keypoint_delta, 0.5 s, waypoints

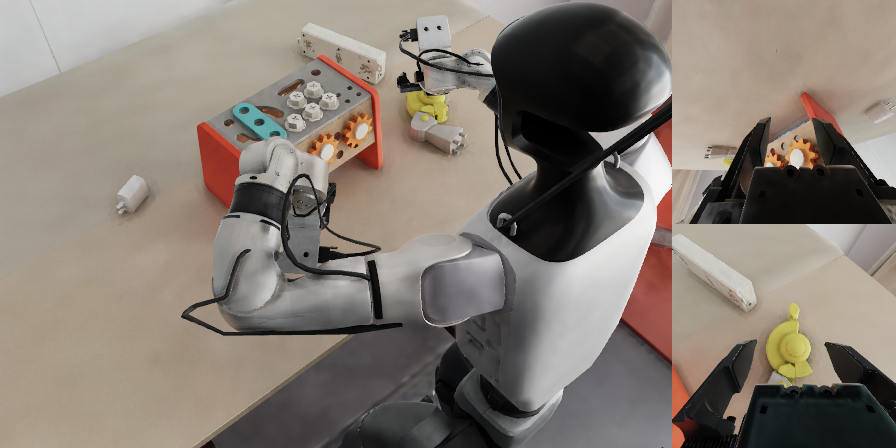R 159 700 878, 1 69 72, 99 -9 6, 80. L -55 679 542, -11 93 35, -99 -13 4, 47. Camera 780, 0 78 62, 100 0 0

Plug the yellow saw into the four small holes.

R494544508511501508519490500 L500500500496500500505501500
